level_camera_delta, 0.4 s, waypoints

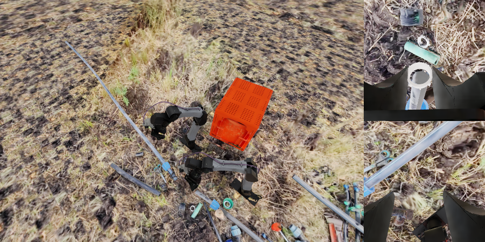R -167 1020 631, -58 81 -4, -9 -1 100, 68. L 71 1165 313, -45 82 -36, 33 52 79, 31. Camera 1324, 0 81 59, 100 0 0

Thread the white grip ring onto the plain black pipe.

R500500500500500500501 L500500497499499501469
